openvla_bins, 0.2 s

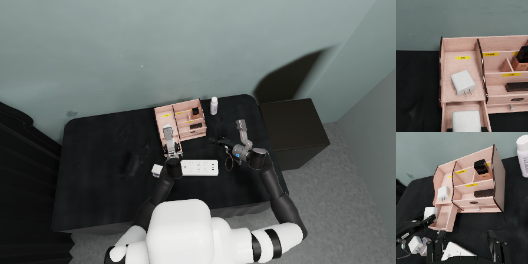R 88 38 1121, -65 -30 70, 75 -10 65, 68. L -147 71 1200, -18 -35 92, 97 -20 11, 47. Camera 1240, -2 -45 -89

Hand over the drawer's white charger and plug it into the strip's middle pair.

128 128 128 128 128 128 236 129 129 125 144 114 145 7
